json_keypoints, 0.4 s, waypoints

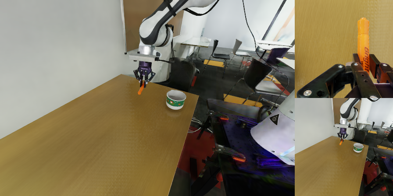R 603 -185 135, 1 28 -96, 100 -5 0, 18. Camera 422 396 480, 20 -78 -59, -96 -27 3
{"arm": {"points": [602.0, -218.5, 250.3, 584.5, -184.3, 135.1, 622.1, -186.2, 134.9]}}

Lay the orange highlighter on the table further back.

{"arm": {"points": [683.1, -219.5, 162.4, 678.5, -161.8, 56.9, 698.4, -163.7, 56.9]}}
